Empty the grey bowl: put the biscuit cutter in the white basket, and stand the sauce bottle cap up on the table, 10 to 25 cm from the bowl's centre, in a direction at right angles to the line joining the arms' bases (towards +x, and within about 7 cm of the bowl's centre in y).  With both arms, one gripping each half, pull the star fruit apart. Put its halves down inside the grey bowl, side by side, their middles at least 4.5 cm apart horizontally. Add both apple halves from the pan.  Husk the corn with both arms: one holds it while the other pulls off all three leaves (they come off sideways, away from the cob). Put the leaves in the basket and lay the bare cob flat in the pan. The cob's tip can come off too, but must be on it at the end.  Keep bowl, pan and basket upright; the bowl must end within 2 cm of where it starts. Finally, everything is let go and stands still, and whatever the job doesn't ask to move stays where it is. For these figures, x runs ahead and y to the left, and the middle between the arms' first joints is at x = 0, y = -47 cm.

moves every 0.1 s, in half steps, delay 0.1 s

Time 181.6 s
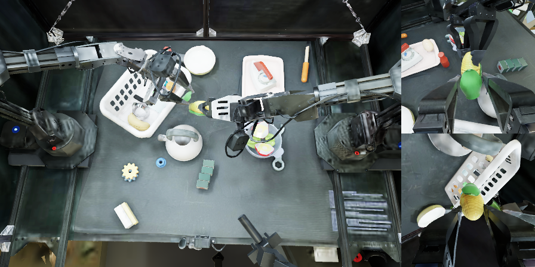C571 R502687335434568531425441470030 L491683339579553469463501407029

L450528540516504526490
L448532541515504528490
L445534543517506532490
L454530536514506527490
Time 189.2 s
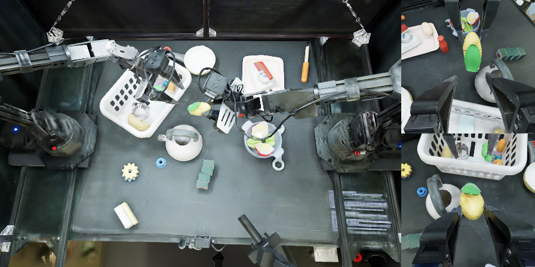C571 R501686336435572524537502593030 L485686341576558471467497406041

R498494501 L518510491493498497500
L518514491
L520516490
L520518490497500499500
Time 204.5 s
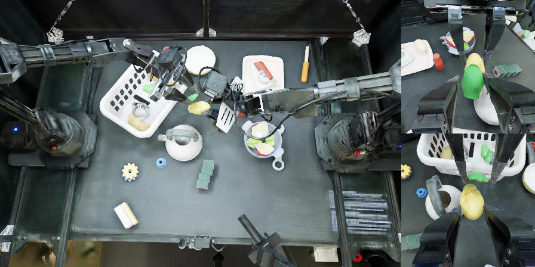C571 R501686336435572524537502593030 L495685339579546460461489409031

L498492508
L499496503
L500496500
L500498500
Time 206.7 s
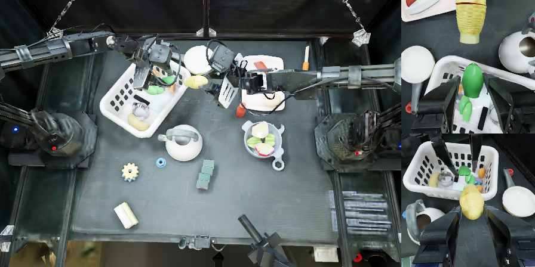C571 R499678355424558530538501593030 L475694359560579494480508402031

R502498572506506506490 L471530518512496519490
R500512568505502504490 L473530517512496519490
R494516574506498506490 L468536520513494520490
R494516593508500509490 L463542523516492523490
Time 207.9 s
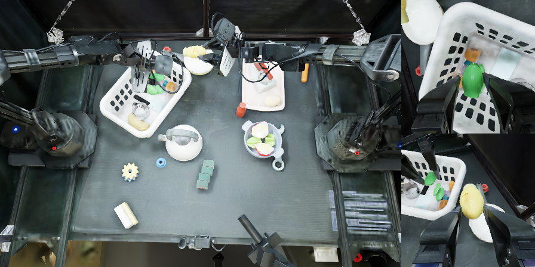C571 R498688385418548531533496594030 L463708370538591518488524404031

R500542554 L494554494
R499542548497498502490 L494552494
R497546544497496502490 L494550494
R498548546 L491552494
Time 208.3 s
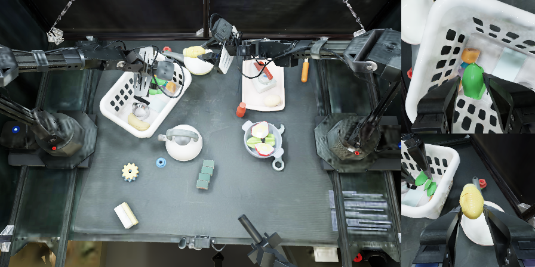C571 R497697391417549527530497595030 L463715370538591518488524404031

R501540544496500500490 L491548494
R500528535 L492540495
R500522531498500501490 L493528493
R501522528 L492522491
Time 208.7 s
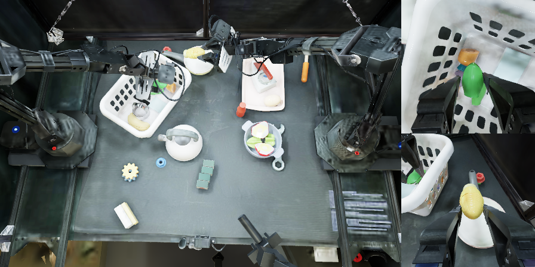C571 R497704395417550525528499596030 L463719370538591518488524404031

R501516528499500503490 L490520492
R501512528 L491520494
R502512527499500503490 L491518494
R500512523 L494514494
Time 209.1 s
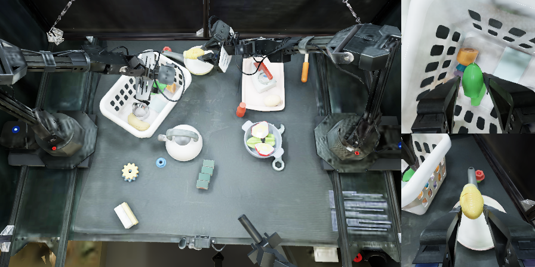C571 R497707397416550523526500597030 L463721370537591518488524404031

R501512525 L497508495
R502508522 L498504497
R502504522
R503500520
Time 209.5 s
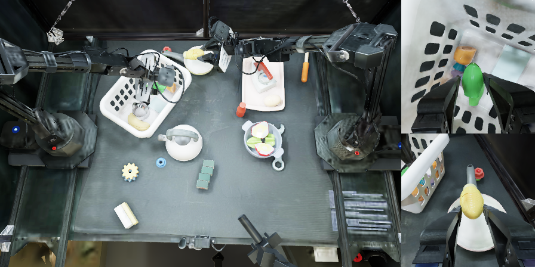C571 R497709398416550522525500597030 L462722370536591518488523404031

R502498518
R504498518
R503498517 L500500500500500500514
R502496515 L500502500500502500513
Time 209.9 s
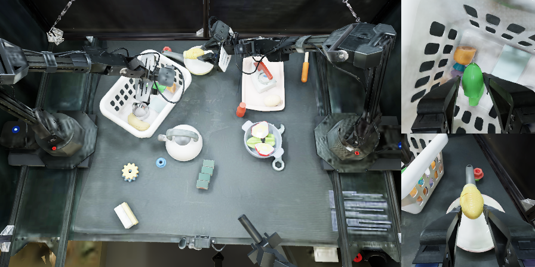C571 R497709399416550522525500597030 L462722370536592517488523404032

R500498507 L500500500500500500511
hold
hold
hold
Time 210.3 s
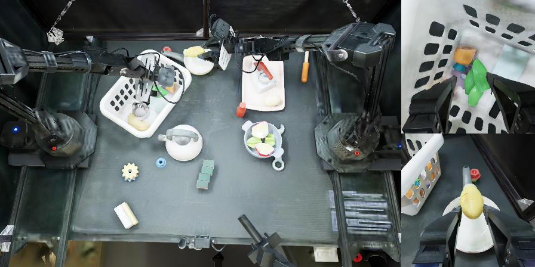C571 R497709401416549523526500596030 L462722370536592517487523404043

hold
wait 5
R511524495 L500476500
R519546493 L500450500
R520558495 L504422502
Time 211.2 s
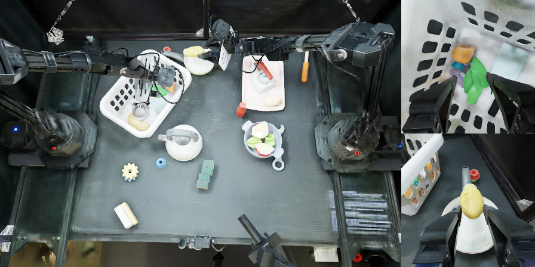C571 R497710401416548523526499597030 L461721369535592517487523403043

R516562492 L509408504
R510546494 L509430504
R507526493 L507436503
R507514493 L507440503
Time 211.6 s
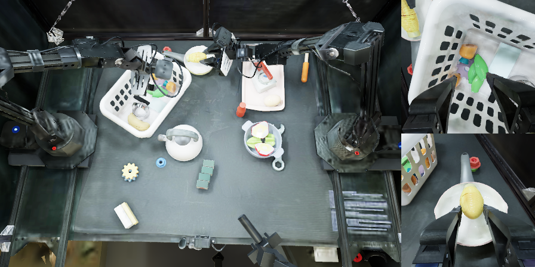C571 R499718401416548523526499597030 L461710369535592517487522403043

R506510494 L508438502
R507510493 L508446502
R506508494 L509454504
R507508496 L508460502
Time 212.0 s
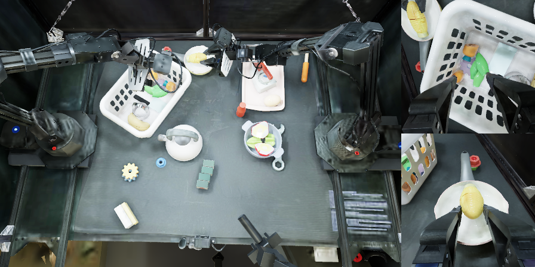C571 R499718400416549523526500596030 L461703369534592517487522403043

R502504496 L507464503
L508464505
L509466504
L508466502
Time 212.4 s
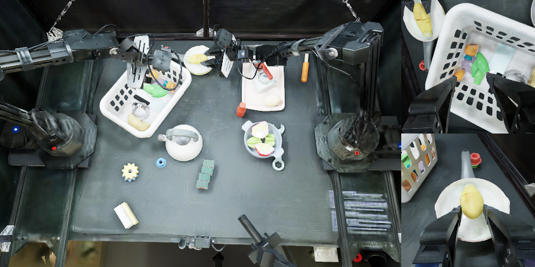C571 R500719400416549523526500596030 L461700369534592517487522403043

L508466502
L508472502
L509478504
R502502499498500501523 L508482505
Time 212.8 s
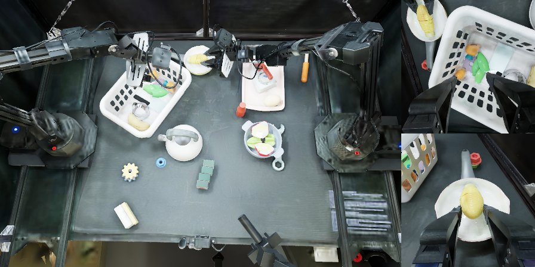C571 R500719400416549523526500596030 L461697369534592517487522403043

R502502499498498501523 L507484503
R500498500500500500520 L507484503
L507484503
L506488501
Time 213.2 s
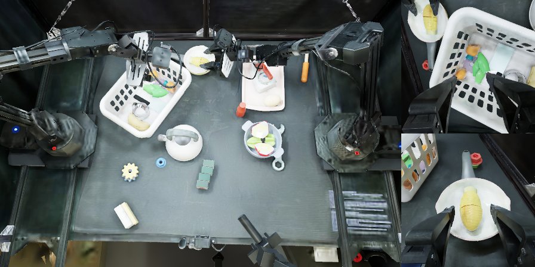C571 R500719400416549522526500597051 L461697369535592517487523404043

L504492502
L503496501
hold
hold
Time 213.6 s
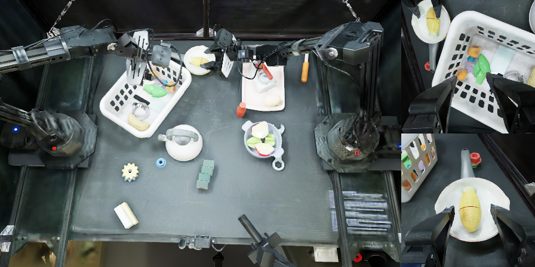C571 R500719400416549523526500596051 L462695369536592517487523404043

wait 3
R516476495
R534452491
R548426490
R559416492
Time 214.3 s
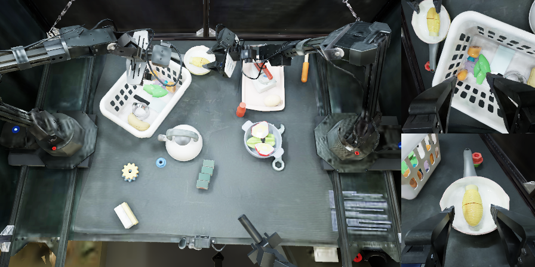C571 R503715398416550522526501597051 L462695369536592517487523404043

R558424490
R551432492
R531458493
R515482498
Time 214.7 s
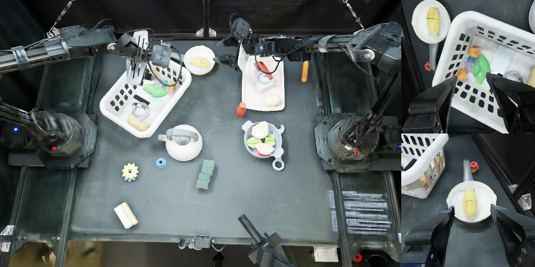C571 R512703396416549523526501596051 L462695369536592517487523404043

R506496501
R504502502
R502498503
hold
hold
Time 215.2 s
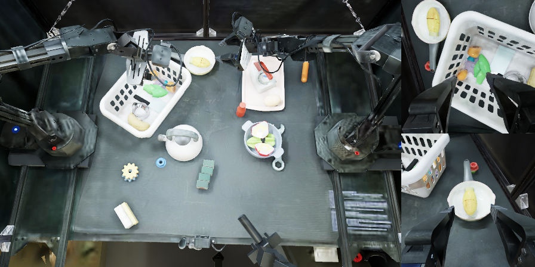C571 R513702396416549523526500597051 L462695369536592517487523404043

R502498503
R501498506
hold
hold
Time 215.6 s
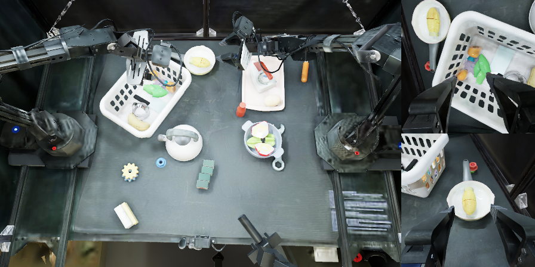C571 R513702396416549523526500596051 L462695370536592517487523404043

hold
hold
hold
hold
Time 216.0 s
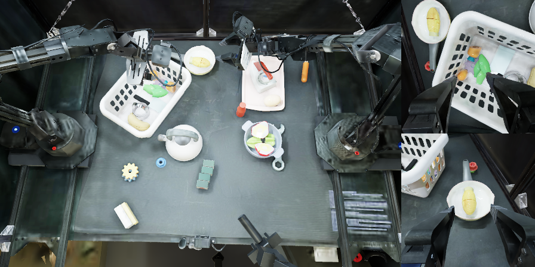C571 R513702396416549523526500596051 L462695370536592517487523404043

hold
hold
hold
hold
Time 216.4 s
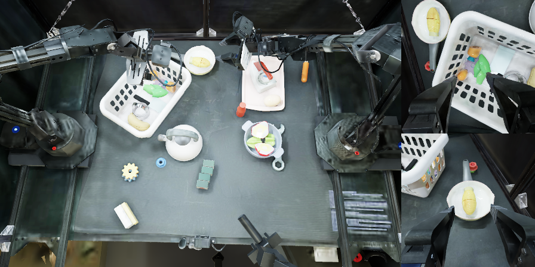C571 R513702396416549523526500596051 L462695370536592517487523404043

hold
hold
hold
hold
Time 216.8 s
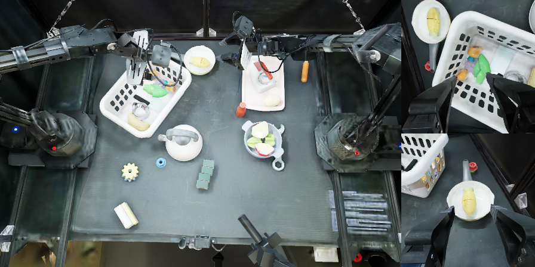C571 R513702396416549523527500596051 L462695370536592517487523404043

done
